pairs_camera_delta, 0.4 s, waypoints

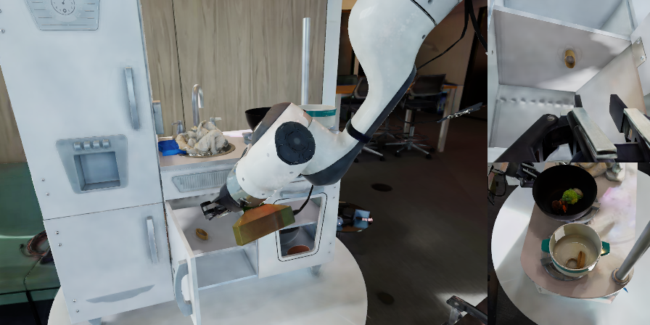R -65 123 703, -42 45 79, -82 19 -54, 34. Camera 669, -3 -95 -32

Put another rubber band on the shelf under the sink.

position x=+114 y=-134 z=-40 rotation rx=-14.2 ry=+4.0 rz=-9.7 grip=-1
